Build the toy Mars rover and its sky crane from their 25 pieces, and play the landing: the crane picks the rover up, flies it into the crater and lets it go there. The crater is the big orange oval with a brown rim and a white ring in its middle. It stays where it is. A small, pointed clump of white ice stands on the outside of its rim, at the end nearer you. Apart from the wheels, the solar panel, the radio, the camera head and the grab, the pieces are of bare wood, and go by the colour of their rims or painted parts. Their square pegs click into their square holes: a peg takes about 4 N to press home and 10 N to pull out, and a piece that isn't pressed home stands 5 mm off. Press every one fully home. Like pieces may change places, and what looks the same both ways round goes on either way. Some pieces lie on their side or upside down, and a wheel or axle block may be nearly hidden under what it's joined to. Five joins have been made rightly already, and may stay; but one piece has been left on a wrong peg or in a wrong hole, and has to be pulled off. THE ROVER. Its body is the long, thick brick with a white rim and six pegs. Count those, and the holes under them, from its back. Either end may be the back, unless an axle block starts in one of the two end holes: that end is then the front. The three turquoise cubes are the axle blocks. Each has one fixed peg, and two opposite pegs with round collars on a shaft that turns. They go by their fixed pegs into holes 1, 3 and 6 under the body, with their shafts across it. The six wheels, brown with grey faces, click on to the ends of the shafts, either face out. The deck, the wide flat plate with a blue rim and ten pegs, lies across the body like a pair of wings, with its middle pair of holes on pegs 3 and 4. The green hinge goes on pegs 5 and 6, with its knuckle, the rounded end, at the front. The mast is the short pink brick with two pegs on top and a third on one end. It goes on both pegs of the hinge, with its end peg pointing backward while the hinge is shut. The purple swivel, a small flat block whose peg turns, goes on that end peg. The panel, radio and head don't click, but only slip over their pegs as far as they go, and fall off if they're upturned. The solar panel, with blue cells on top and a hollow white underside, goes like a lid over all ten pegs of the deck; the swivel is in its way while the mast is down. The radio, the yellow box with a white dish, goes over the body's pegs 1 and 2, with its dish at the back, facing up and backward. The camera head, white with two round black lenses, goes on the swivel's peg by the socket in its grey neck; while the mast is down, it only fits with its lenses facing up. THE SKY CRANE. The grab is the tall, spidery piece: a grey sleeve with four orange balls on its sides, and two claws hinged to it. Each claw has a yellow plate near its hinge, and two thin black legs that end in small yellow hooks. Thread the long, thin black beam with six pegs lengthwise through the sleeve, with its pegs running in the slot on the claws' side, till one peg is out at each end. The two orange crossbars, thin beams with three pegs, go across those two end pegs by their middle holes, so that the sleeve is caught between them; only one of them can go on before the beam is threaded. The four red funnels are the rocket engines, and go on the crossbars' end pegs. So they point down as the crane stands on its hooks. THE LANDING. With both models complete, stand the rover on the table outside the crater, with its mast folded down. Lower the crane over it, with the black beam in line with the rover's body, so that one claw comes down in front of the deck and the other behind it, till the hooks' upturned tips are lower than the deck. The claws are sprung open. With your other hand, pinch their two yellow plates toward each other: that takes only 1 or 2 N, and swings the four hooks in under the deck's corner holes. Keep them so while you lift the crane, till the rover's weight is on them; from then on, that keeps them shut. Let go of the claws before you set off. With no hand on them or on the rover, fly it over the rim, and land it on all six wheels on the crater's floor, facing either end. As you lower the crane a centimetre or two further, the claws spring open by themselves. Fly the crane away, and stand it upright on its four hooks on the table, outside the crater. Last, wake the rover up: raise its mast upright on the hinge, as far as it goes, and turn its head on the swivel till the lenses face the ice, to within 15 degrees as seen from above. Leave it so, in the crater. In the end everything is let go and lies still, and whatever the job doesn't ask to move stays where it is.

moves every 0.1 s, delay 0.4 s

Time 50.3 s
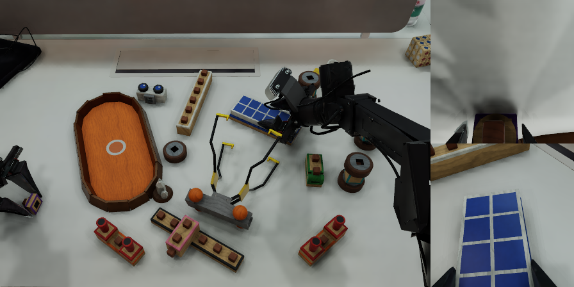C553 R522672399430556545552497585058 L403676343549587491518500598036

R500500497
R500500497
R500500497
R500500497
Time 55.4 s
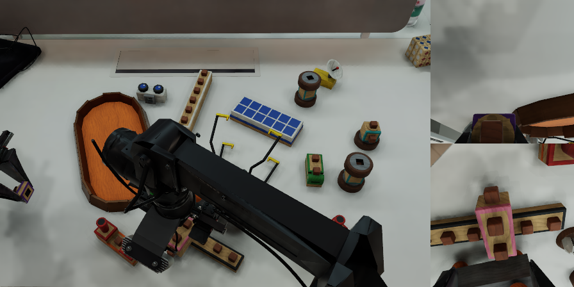C553 R480659324504599514414496551056 L403666343549587491518500598031

R498498501
hold
hold
hold
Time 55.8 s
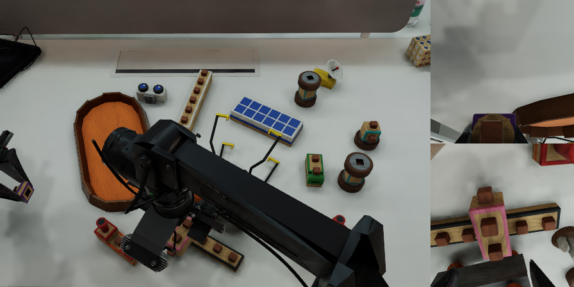C553 R479658325501599516415492551056 L403666343549587491518500598031

hold
hold
R501510502499500498500
R503521504498500497500
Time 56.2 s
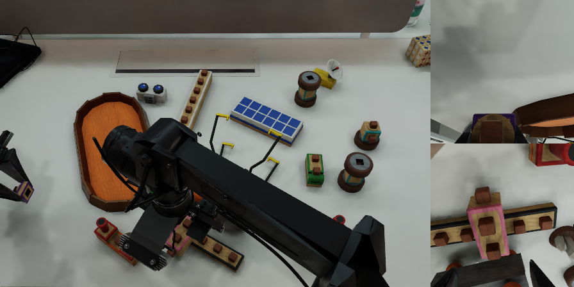C553 R479658325501599515415493552056 L403666343549587491518500598031

R503529504498500496500
R503530504498500496500
R501523503498500497500
R500517502499499497500
R501510501
R500505501
R501502501500499499462
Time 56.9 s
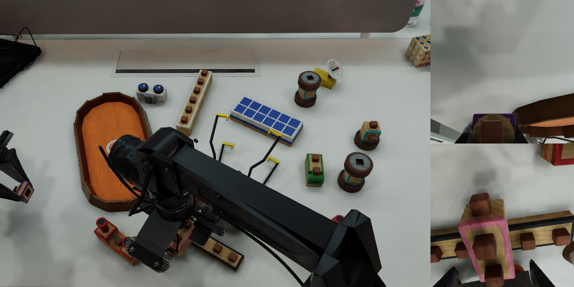C553 R480667326505599512415497553056 L403666343549587491518500598031

R501502501500499499462
R501502500500499499476
R500502500500499499488
R500502500500499499488
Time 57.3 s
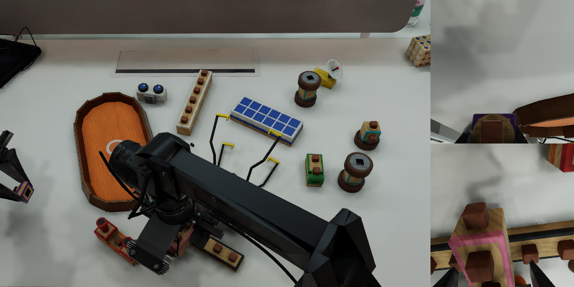C553 R480670327506599511415499553050 L403666343549587491518500598031

R501502501500500499488
R501502501
hold
hold
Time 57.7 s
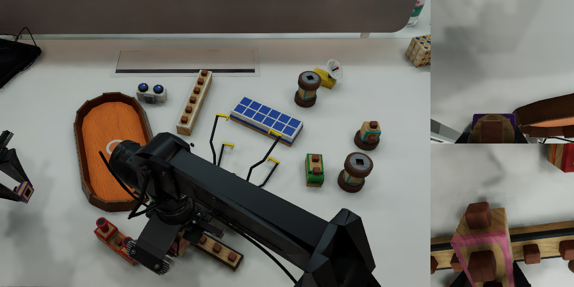C553 R480670327506599511415499553031 L403666343549587491518500598031

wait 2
R501489500 L509496497507506501490
R500477501 L517492494513512501490
R500468493499501504490 L529484492525522501490
R501463485498502508490 L540481490533530501490
R501464471498504517490 L547476488538536502490
R499463461499506525490 L548475489541539503490
